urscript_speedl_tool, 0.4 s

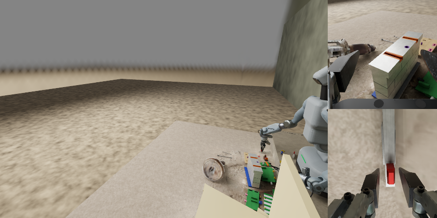R 1348 1184 2017, 0 100 0, -21 0 -98, 28. L 983 878 1240, -29 16 94, 96 6 29, 81. Camera 1219, 0 28 96, 100 0 0

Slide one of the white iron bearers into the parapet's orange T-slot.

speedl(in_tool([0.002, -0.003, -0.001, 0.00, 0.00, 0.00]), a=5) # right
rq_move(255) # right
speedl(in_tool([0.000, 0.000, 0.000, 0.00, 0.00, 0.00]), a=5) # left
rq_move(54) # left
